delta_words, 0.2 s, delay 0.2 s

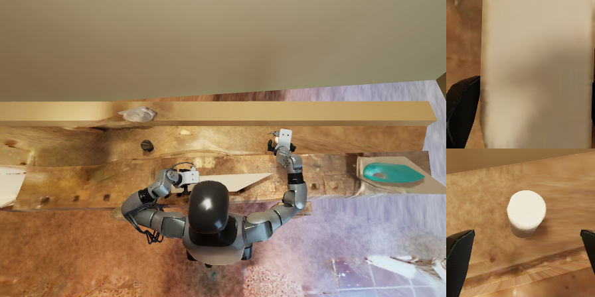R 251 986 415, 14 73 67, 98 0 -21, 80. L -138 1008 230, 52 86 1, 4 -1 -100, 74. Camera 1045, -1 93 37, 100 1 0

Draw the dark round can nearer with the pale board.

R right 0 tipaway 0 open 1 L right 3 down 14 tipaway 1 cw 1 close 19
